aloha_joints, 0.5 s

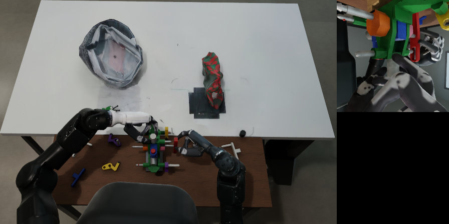R joints -28 -5 -5 -11 -33 31 61, 447 -49 122, -6 100 2, 100 6 1, 18, tips -74 91 151, -80 133 160, -83 101 130, -110 121 131, -96 103 84. L joints -58 33 -39 12 -10 8 -48, 445 26 170, -63 -73 -27, 75 -66 1, 20, tips 65 99 154, 69 143 159, 74 111 130, 101 133 132, 88 112 84. Camera 28 -40 1102, 49 2 -87, 5 -100 1
[-1.006, 0.572, -0.688, 0.207, -0.172, 0.138, -0.833, 0.23, 0.065, 0.099, 0.154, 0.069, 0.143, 0.159, 0.074, 0.111, 0.130, 0.101, 0.133, 0.132, 0.088, 0.112, 0.084, -0.487, -0.091, -0.079, -0.192, -0.580, 0.547, 1.059, 0.22, -0.074, 0.091, 0.151, -0.080, 0.133, 0.160, -0.083, 0.101, 0.130, -0.110, 0.121, 0.131, -0.096, 0.103, 0.084]

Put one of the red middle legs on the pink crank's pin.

[-1.010, 0.572, -0.694, 0.209, -0.171, 0.147, -0.841, 0.00, 0.065, 0.099, 0.154, 0.069, 0.142, 0.159, 0.074, 0.111, 0.130, 0.101, 0.133, 0.132, 0.088, 0.112, 0.084, -0.492, -0.057, -0.079, -0.192, -0.610, 0.545, 1.063, 0.00, -0.074, 0.091, 0.151, -0.080, 0.133, 0.160, -0.083, 0.101, 0.130, -0.110, 0.121, 0.131, -0.096, 0.103, 0.084]
